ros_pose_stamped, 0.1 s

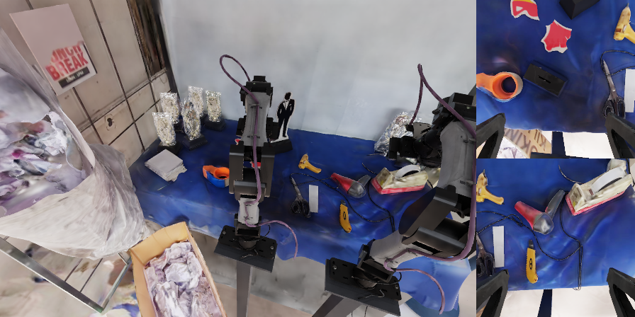R 278 -237 313, 49 -1 -87, 1 -100 1, 90. L 278 241 288, 41 4 -91, 13 -99 2, 90. Camera -369 103 765, 71 24 -66, 32 -95 0
right_pose: {position: {x: 0.2779, y: -0.2366, z: 0.3134}, orientation: {x: 0.967, y: 0.006, z: 0.253, w: 0.005}}
right_gripper: {position: 0.0896}
left_pose: {position: {x: 0.2783, y: 0.2415, z: 0.2877}, orientation: {x: -0.975, y: -0.064, z: -0.211, w: 0.006}}
left_gripper: {position: 0.0896}

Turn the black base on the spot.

left_pose: {position: {x: 0.2859, y: 0.2509, z: 0.2580}, orientation: {x: -0.969, y: -0.175, z: -0.170, w: 0.026}}
